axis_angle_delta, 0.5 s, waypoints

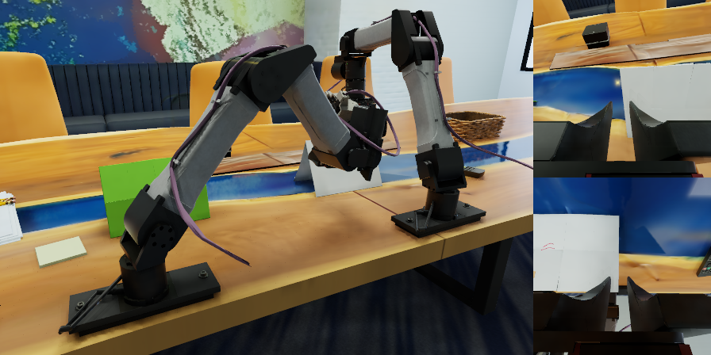R 336 -361 140, -7 -1 -100, 1 -100 1, 25. L 250 -147 113, 100 0 -3, 0 -99 -13, 25. Camera -490 343 363, 85 -40 -33, -43 -90 0

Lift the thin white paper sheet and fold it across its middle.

right position: 1.2 -3.9 4.0; rotation: 0.06 -1.00 0.00 15.9; gripper: 2.5
left position: -4.7 -0.3 4.4; rotation: -0.51 0.86 0.06 12.1; gripper: 2.5
